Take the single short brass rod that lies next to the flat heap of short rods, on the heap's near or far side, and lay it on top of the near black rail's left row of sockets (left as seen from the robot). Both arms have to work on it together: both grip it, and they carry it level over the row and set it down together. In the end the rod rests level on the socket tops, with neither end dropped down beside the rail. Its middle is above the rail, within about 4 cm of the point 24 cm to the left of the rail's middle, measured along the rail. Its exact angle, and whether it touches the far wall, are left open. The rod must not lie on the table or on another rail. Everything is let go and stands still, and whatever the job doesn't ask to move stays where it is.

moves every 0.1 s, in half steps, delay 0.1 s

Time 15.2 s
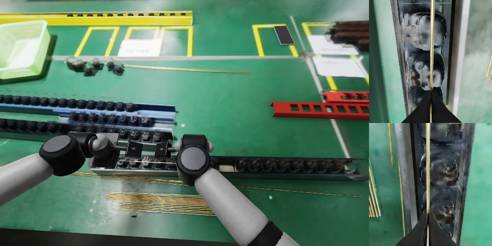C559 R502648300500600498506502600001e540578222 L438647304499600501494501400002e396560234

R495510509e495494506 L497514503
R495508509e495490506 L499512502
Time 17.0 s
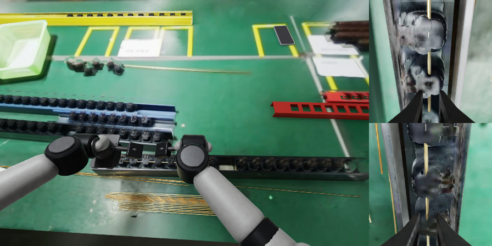C559 R502650301500600500506500600015e539577223 L438649304499600501495500400015e397562234

L502496501
hold
R501472498498500499517 L500470503500500500516
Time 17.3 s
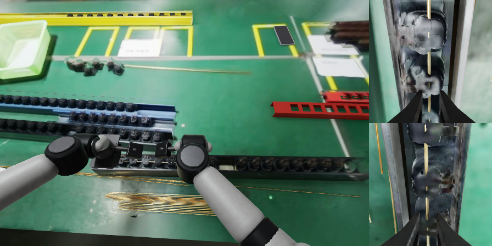C559 R502650301500600500506500600015e539577223 L438649304499600501495500400015e397562234

R500444500498500499517 L499444502500500500516
R502406488500500500540 L502406488501500498540
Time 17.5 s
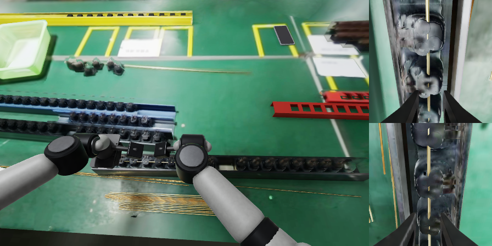C559 R501647301500600500505500600026e540575223 L439647304500600500494500400025e396561234

R504392473500502500532 L493392471502498501533
R509434476500502497520 L490432474499498502520
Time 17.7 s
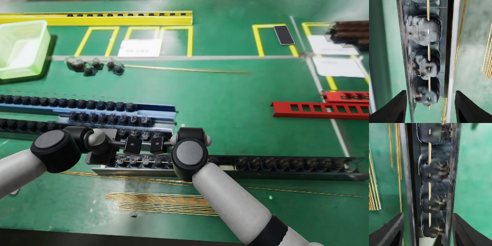C559 R500637300499600501505499600051e542571223 L440637302500600501493502400051e393555233

R510480490e513472500 L492476491
R506506492e504486501 L494504495
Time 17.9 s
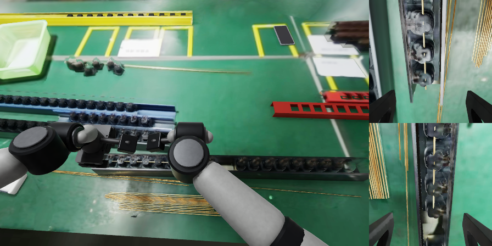C559 R501631298500600502505498600063e545567223 L439629301500600503493503400062e391551232

R505504497 L496508492
R507498504 L498506493
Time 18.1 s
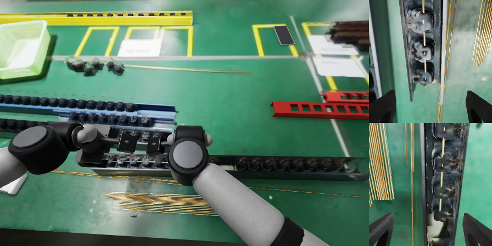C559 R500632297500600500505500600063e545567223 L439630301500600503493503400062e391551232

R507498504 L498506493
R506502499 L497504495
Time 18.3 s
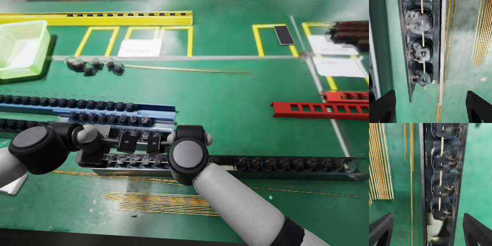C559 R501632297500600500505500600063e545566223 L439630301500600502494502400062e391551232

L498504496
hold
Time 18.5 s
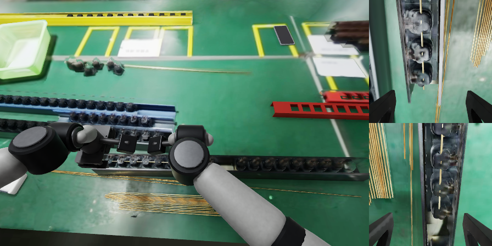C559 R501632297501600500505500600063e545566223 L439630301500600502494502400062e391551232

hold
hold
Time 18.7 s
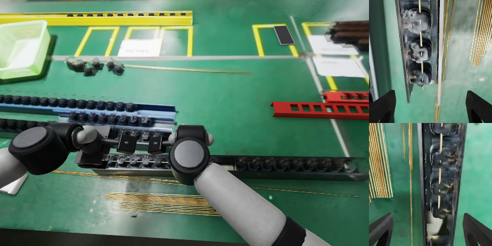C559 R501632297501600500506500600063e545566223 L439630300500600501494501400062e391551232

hold
hold
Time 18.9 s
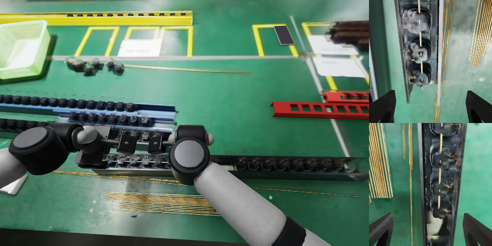C559 R501632297501600500506500600063e545566223 L439630300500600501494501400062e391551232

hold
hold
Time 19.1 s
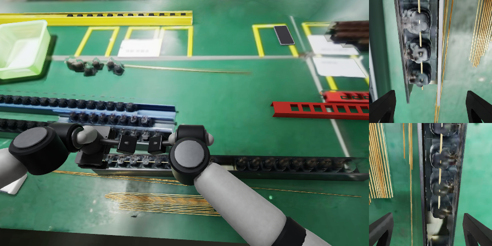C559 R501632297500600500506500600063e545566223 L439631300500600501494501400062e391551232

hold
hold
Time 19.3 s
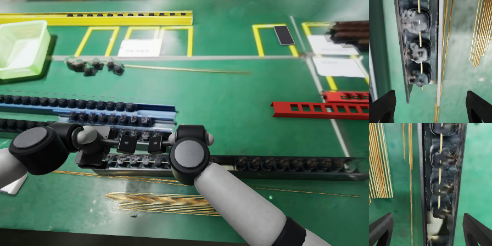C559 R501632297501600500506500600063e545566223 L439631300500600501494501400062e391551232

hold
hold
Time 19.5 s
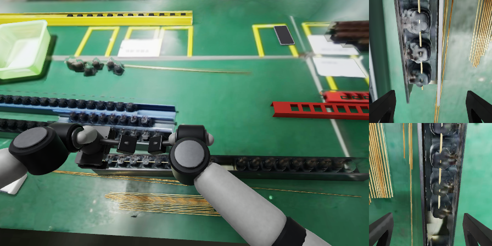C559 R501632297501600500506500600063e545566223 L439631300500600501494501400062e391551232

hold
hold
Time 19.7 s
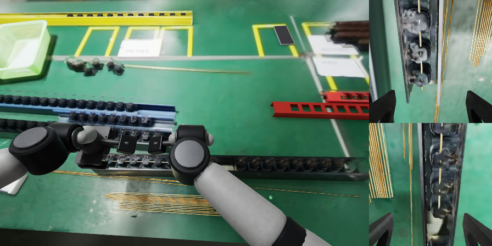C559 R501632297501600500506500600063e545566223 L439631300500600501494501400062e391551232

hold
hold
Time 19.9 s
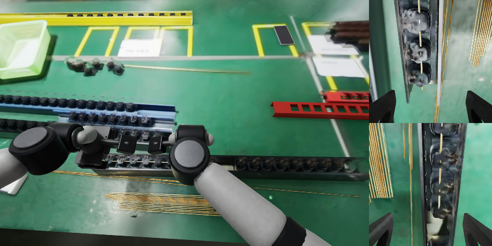C559 R501632297501600500506500600063e545566223 L439631300500600501494501400062e391551232

done
